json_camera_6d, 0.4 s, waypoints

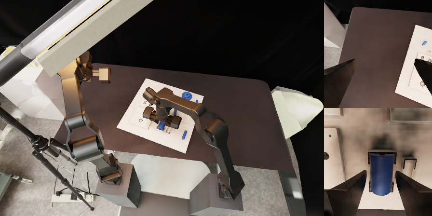R 0 83 923, 0 52 85, 93 31 -19, 43. L -296 -130 760, -3 -2 100, 100 1 3, 86. Camera 848, 3 -56 -83
{"right": {"position": [0.000, 0.083, 0.923], "rotation": [0.363, -0.795, 0.486, 0.932, 0.312, -0.186], "gripper": 0.043}, "left": {"position": [-0.296, -0.130, 0.760], "rotation": [0.009, -1.000, -0.024, 1.000, 0.008, 0.026], "gripper": 0.086}}

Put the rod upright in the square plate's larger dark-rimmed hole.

{"right": {"position": [0.011, 0.058, 0.908], "rotation": [0.243, -0.869, 0.431, 0.970, 0.227, -0.087], "gripper": 0.042}, "left": {"position": [-0.296, -0.130, 0.760], "rotation": [0.009, -1.000, -0.023, 1.000, 0.008, 0.026], "gripper": 0.086}}
